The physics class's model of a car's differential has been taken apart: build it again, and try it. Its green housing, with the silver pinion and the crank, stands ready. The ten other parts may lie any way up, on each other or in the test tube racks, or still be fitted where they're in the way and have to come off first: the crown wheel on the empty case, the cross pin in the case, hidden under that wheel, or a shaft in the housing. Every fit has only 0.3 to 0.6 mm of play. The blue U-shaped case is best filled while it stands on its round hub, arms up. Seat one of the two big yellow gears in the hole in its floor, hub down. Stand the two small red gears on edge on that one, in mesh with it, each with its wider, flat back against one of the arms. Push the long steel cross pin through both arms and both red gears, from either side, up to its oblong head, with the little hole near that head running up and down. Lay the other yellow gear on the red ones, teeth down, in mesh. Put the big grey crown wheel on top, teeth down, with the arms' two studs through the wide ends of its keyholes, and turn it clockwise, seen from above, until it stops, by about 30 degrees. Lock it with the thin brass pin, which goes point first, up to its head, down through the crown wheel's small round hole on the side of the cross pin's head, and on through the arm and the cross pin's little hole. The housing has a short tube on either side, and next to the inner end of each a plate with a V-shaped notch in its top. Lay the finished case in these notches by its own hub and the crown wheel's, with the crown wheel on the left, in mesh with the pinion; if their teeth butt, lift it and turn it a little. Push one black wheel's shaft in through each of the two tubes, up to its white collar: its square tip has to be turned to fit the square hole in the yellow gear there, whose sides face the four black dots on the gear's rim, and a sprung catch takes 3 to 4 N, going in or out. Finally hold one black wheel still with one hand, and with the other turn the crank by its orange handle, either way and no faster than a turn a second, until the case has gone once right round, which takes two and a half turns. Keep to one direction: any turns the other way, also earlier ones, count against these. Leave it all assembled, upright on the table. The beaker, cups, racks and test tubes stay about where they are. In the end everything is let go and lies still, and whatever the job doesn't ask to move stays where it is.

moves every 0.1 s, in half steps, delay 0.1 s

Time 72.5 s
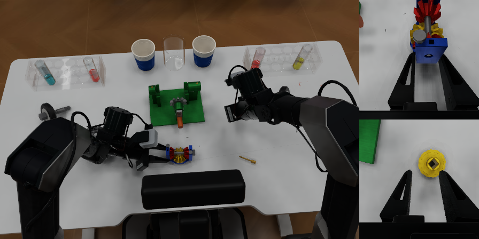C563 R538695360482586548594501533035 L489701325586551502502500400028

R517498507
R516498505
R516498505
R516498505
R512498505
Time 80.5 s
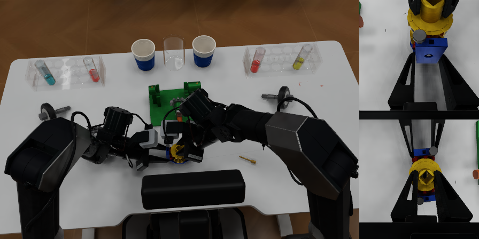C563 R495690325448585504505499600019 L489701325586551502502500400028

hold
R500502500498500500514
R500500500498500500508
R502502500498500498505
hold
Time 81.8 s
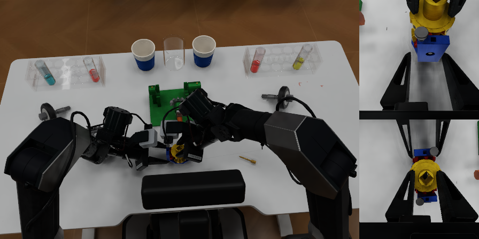C563 R495690325448585503505500600027 L488701325586551503503500400038

hold
R510482499 L482486499500502500519
R520464500500502502500 L462476499500502500519
R520448506491520509500 L451470512492488505511
R515442511481534517500 L454470523483478509500
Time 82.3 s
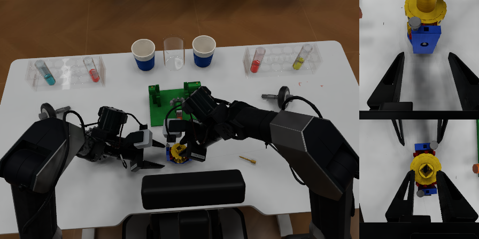C563 R497687325448585503508502600027 L484700324585552501503498400056

R513446517470548522528 L452470530469460518500
R512448523462556525528 L447472538458444527500
R512450527452562528516 L437462537456434529500
R516454529444568530500 L427458533452428530500
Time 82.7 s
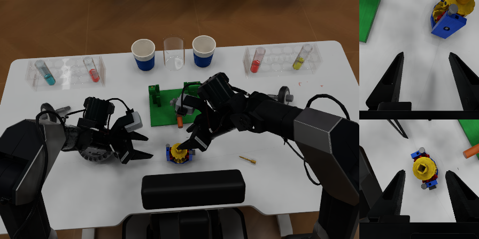C563 R499676328436577503540530587053 L473696329574567511537474411057

R520456530438566529500 L418450520456422529500
R522454528435562531500 L415444511460418529500
R526456530434558529500 L410442495462418527500
R528456528432556529500 L407444489466416527500
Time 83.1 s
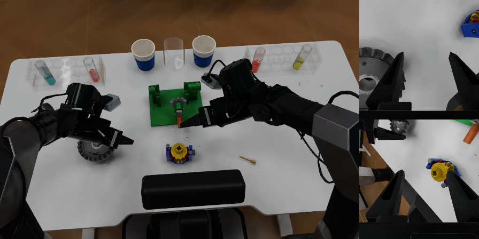C563 R502667333423564503559568543055 L458689332550584519580463452057

R530458528428554529500 L409460483470420528500
R530456524425548530500 L417472482474426526500
R532462525426542528500 L435496487476444522500
R534466523428538527500 L452514494479458516500
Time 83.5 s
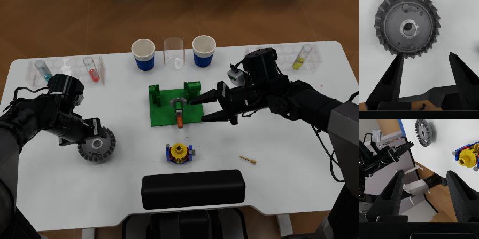C563 R508657338411546504543585469055 L438681328517597518596479519057

R531480520438530521500 L464544501479466514500
R525492518449522516500 L467560506477472516500
R517502513461514511500 L474556504479478512500
R511504511473510506500 L480546502483484509500
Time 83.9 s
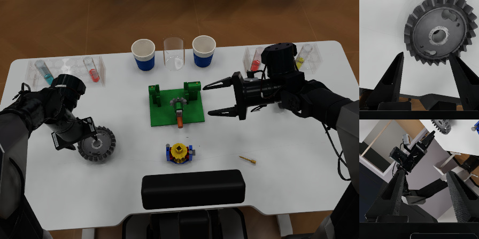C563 R513653342406534505521567429055 L431689328504600505590495544057

R506506506486506503500 L488522501492490505500
R502504502 L496506502
R500504500
hold
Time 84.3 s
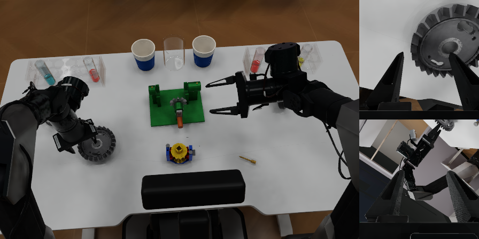C563 R514653343406533505517561423055 L429694328500600499587500549057

hold
L500504502
L500512500
L500512500
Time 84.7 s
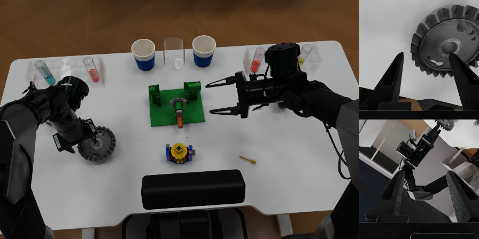C563 R514653343406533505517561423055 L429694328500600500587500549057

L500512498
L500514500
L500512498
L500514498
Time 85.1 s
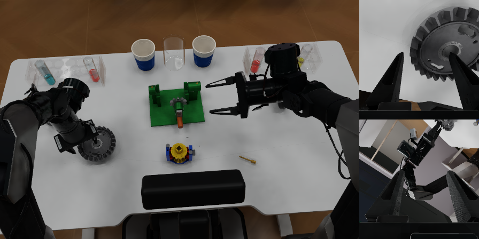C563 R514653343406533505517561422055 L429696328500600500587500549057

L500516500
L500512500
L500512498
L500514500
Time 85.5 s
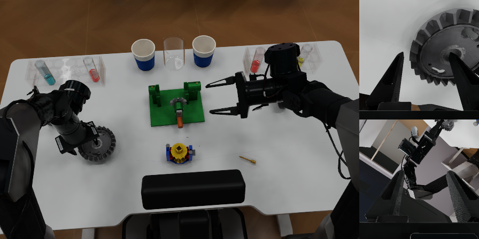C563 R514653343406533505517561422055 L429698328500600500587500549057

L500512498
L500512498
L500510500
L500508500
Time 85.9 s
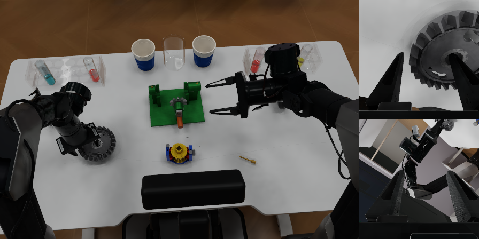C563 R514653343406533505517561422055 L429700328500600500587500549057

L500504500
hold
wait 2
L502504500500502500493
L506506500500502500494
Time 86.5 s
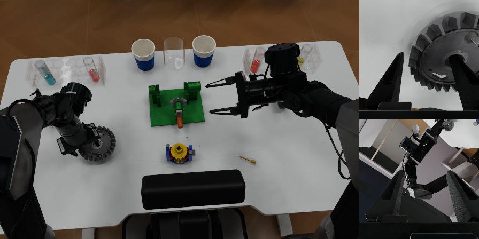C563 R514653343406533505517561422055 L429700328500600500587500549056

L504504500500502500460
L504502500500502500460
L502502498500500500460
L502502498500500498460
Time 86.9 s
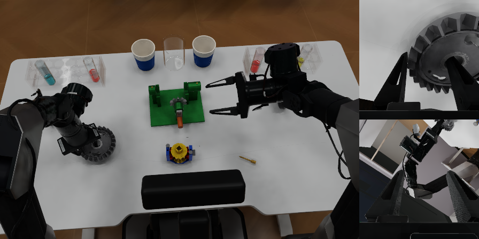C563 R514653343406533505517561422055 L429701328500600500587500549046

L502502500500502498460
hold
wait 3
L502480500
L502460500
